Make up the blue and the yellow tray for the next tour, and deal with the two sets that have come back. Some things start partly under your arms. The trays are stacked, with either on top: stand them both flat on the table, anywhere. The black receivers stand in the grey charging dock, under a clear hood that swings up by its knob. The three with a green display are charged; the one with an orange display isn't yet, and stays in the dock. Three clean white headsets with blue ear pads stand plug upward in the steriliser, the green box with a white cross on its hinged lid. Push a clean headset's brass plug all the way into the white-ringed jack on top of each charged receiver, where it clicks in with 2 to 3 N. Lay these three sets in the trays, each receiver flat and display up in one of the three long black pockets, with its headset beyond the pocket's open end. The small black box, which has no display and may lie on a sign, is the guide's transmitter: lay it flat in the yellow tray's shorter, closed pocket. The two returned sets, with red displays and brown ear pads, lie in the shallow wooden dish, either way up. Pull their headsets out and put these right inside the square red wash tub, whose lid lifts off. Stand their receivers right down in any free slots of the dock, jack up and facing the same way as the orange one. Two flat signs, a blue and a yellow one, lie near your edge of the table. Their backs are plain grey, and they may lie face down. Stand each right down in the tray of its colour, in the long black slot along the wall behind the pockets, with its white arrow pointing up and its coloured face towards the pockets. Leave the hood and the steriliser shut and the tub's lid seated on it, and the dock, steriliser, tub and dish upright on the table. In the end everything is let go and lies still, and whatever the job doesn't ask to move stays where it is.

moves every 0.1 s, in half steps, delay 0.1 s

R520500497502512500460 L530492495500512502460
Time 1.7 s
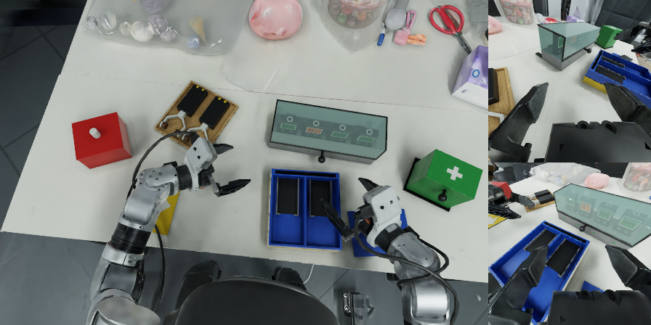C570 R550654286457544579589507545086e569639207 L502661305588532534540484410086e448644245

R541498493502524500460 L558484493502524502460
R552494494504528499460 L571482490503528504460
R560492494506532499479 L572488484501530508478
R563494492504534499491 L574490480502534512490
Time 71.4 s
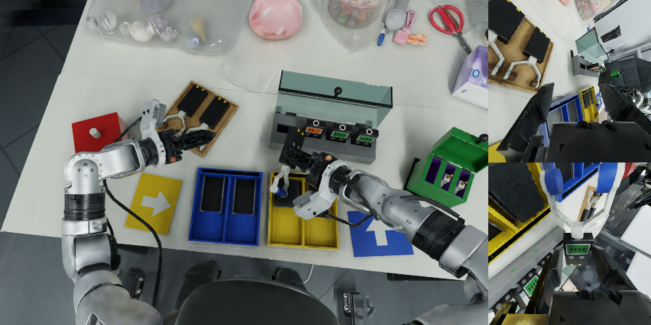C570 R528649304443558558438423514040e578600244 L483650315573548548564427476067e440633255

R534530458481488459490 L425510526513470540500
R534532458481488459490 L421506525513470540500
R534532458481490459490 L417500524513468540500
R536530460483492458490 L414496520513468540500
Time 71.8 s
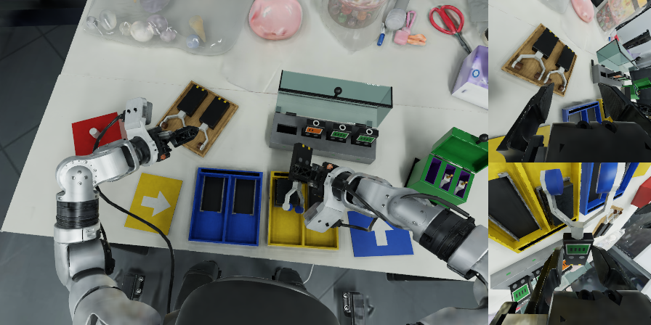C570 R533653297455576547419443515040e578596243 L472652319552559562582445483067e438633252

R536530458483492458490 L412492517512466539500
R538530459485494456490 L409488513512464537500e495506485
R536530460485494456490e499504504 L406482509514462536500e495508485
R534528458485494456490e497508507 L403480504512462537500
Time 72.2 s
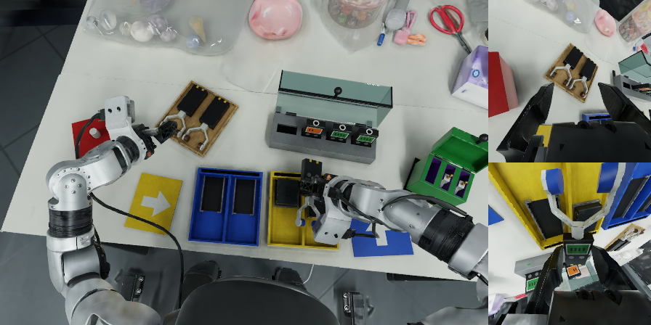C570 R539657291475589538407468514040e577594243 L459651322528563573593464496067e437633250

R534526460487492456490 L402478498510460535500
R534522462489492455490 L402474496512458535500
R524518474491496471490 L403470488511458533500
R516510485496500487490 L402466482511458533500
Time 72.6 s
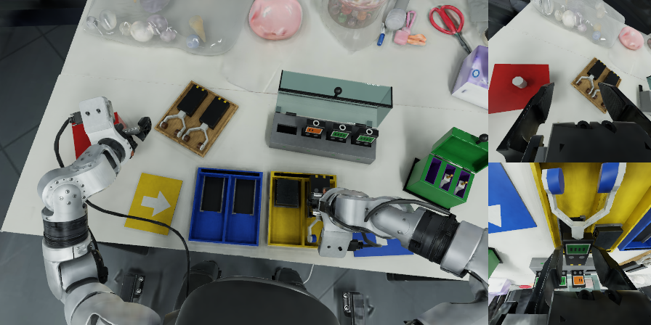C570 R543661284496595530401493510040e576595245 L445647322500561579597481514067e436633248

R509504494 L403472477509458531500
R506504497 L409478476509458529500
R506504497 L430486481508468523500
R506504497 L453508487505478515500
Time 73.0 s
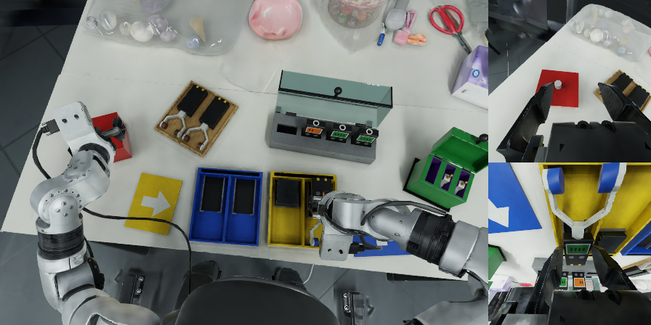C570 R544661284499595530401496510040e576596246 L431644319474555579594495534067e435634244

R504504497 L466524489502486510500
R504502499 L472532492502490510500
L477528494501492508500
L479522495501492508500
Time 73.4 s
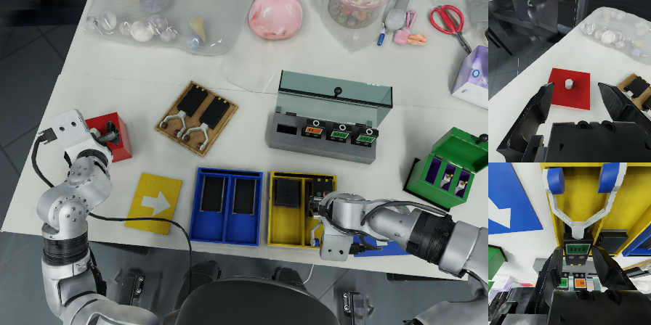C570 R544661283500595530401497510040e576596246 L427647318466553578591498541067e435636242

L481518493501492508500
L480520491499492508500
L481518493499494506500
L481518493501494506500
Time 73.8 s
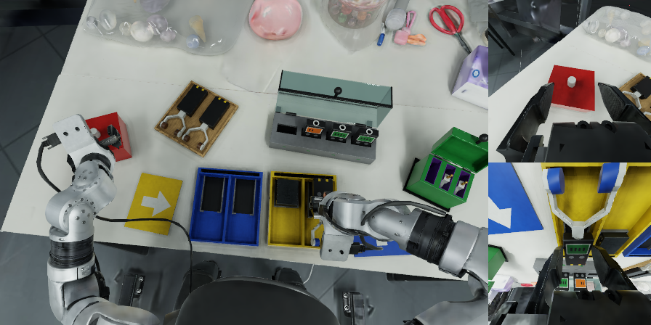C570 R545661283500596530401497510040e576596246 L426650317464551578591499542067e436637240

L481518493499494506500
L483512493499494506500
L485506494499496506500
L487502494499496504500
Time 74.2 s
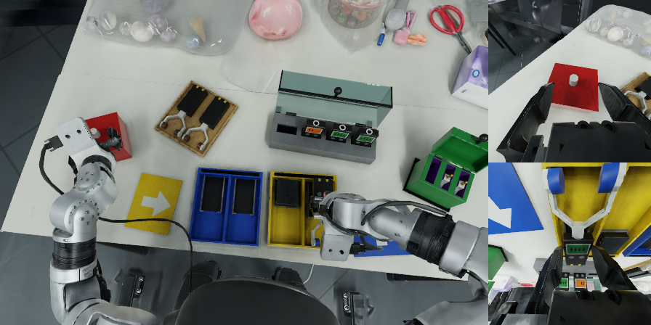C570 R545661283500596530401497510040e576596246 L425652317463551578590500543067e436638239

L487504492499496504500
L487504492499496504500
L487502494499496504500
L487498496501496504500
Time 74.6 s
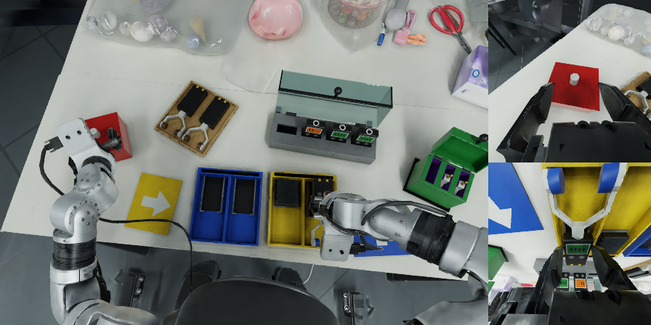C570 R545661283500596529401497510040e576596246 L425653317463551577590500543067e436638239

L491500497
L493500497
hold
hold
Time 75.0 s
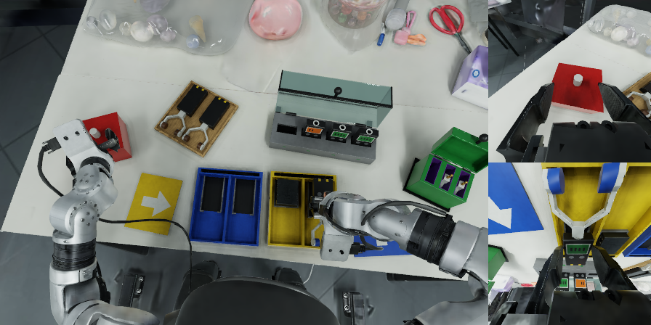C570 R545661283500596529401497510040e576596246 L424653316461550577589501545067e436638239

hold
hold
R498510500500502500490 L498510512500500502467
R496518503 L496518523501500504467
R496518503 L495520521498500502480
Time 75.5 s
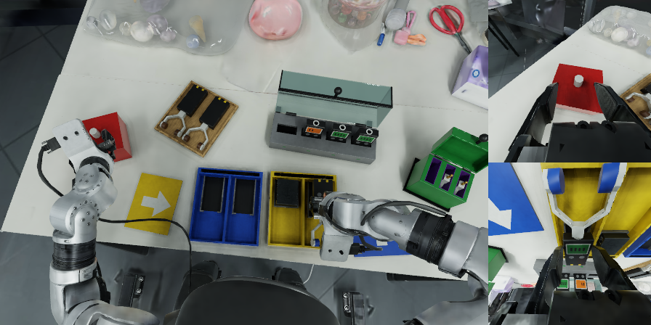C570 R545662283500596529401497511040e576596246 L423653317460550577589502545046e436638239

R499516506 L497518519498500502500
R499516506 L499516518
R499516506 L497512519
R499514506 L499512516500500502500
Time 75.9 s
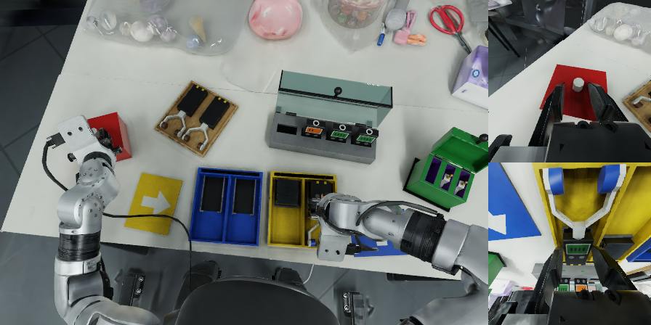C570 R544665283500596528401497512040e576598247 L422656320459550577589503545035e437638241

R499510504 L500510512
R499510504 L501506508
R498514502 L503502506
R498516502 L505498505
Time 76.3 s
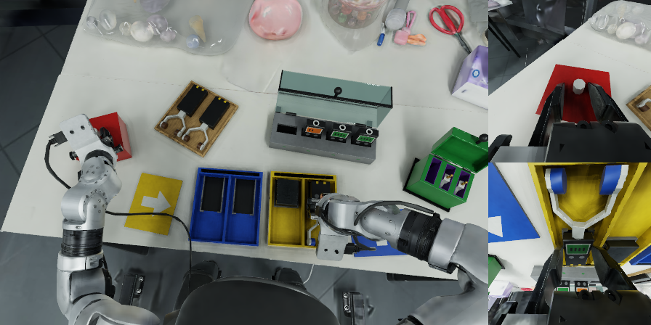C570 R544667284501596529401497512040e575599248 L422658322459549576589504546035e438638242

R498510502 L505498503
R498508498 L505498503
L505498503
L505500503
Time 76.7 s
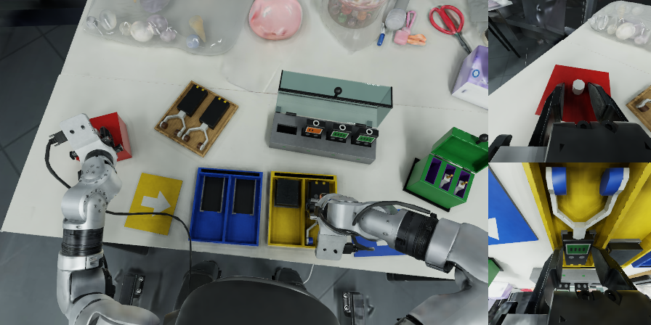C570 R545669284500596529401497512040e575600248 L422658322459549577589504546035e438638242

hold
hold
hold
hold
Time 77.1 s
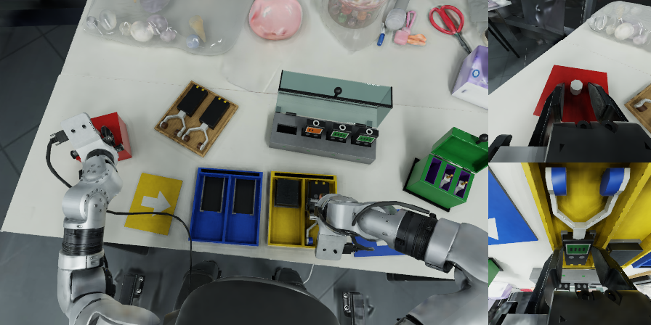C570 R544669284501596529401497512040e575600248 L422658322459549577589504545035e438638242

hold
hold
R500500500502502500514 L500500500500500500473
R500500500502502500505 L500500500500500500473
L500500500500500500486
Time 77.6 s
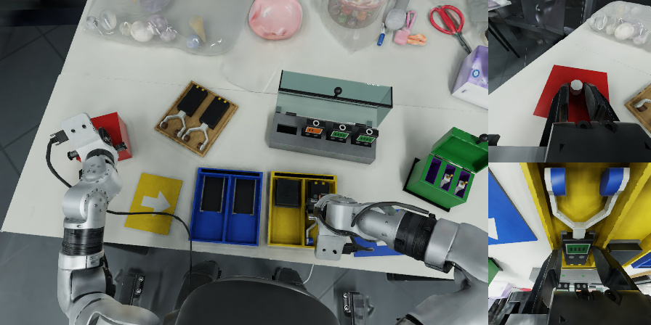C570 R544669284501595530401497512045e575600248 L422658322459549577589504545019e438638242

L500500500500500500492
L500500500500500500492
L500500500500500500492
hold
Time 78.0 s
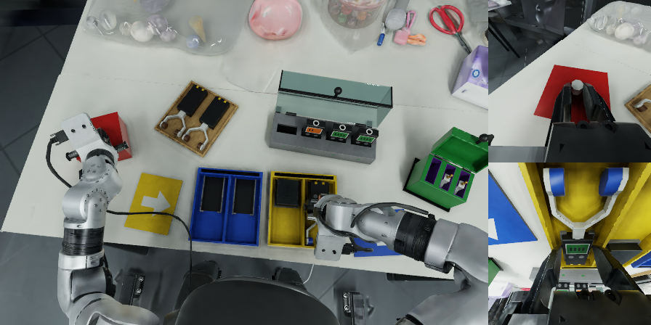C570 R544669284501595530401497512045e575600248 L422658322459549577589504545016e438638242

R500478502
R498458502
R473442519507504515500 L500474500
R449444535513510528500 L500448500
R447456537513510530500 L498436498
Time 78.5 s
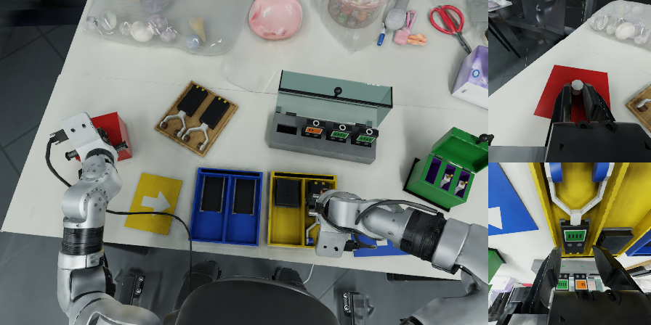C570 R543662286498594533401494513045e575597247 L422656322458550576589505545016e438638243

R458466531512510524500 L495442497
R471476523509506517500 L493456495
R477480520508504513500 L493462497
R480484515506502509500 L496468499502500498490
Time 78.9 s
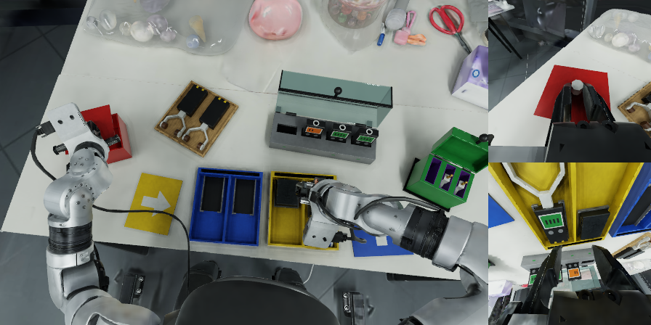C570 R537658291488591539404480518045e575597247 L421648322459550576589505545016e436635245

R484486515506504509500 L496470499
R486488512506504509500 L498472498
R486488512506502509500 L495474497
R486490510503502508500 L496474499
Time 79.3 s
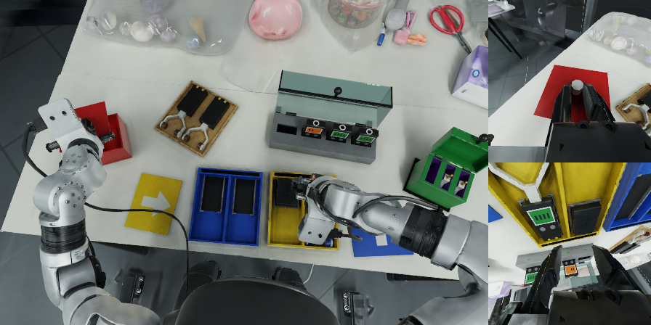C570 R535656292485590542405476518045e575597248 L420645321459550576589504546016e435634246

R487490508503502506500 L496476499502502498490
R491492508 L498482500
R495494505 L498488500
R494496503 L498492500
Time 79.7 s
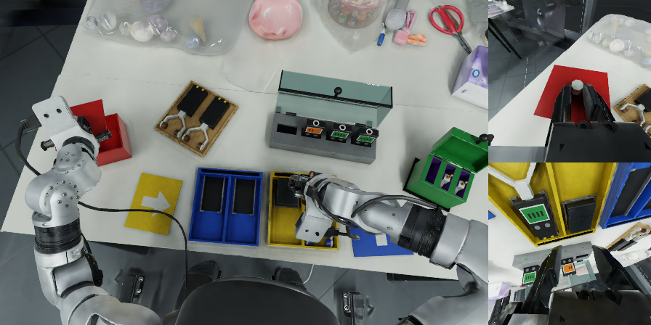C570 R533655293483589543405473519045e575597248 L420642321460551576589503545016e434633246

R496496503 L498492500
R496496503 L498492500
R496496503 L498492500
L498494500
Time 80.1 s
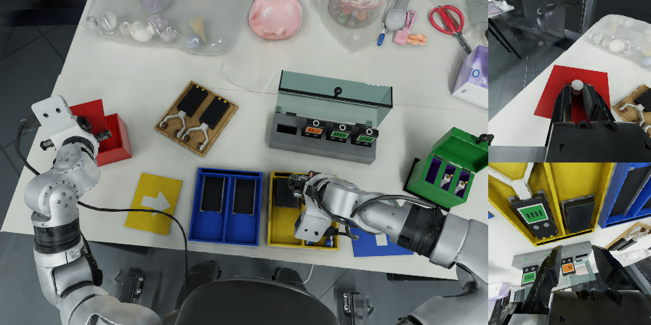C570 R533655293483589543406473519045e575597248 L420642321460551576589503545016e434632246

L498496500
hold
hold
hold
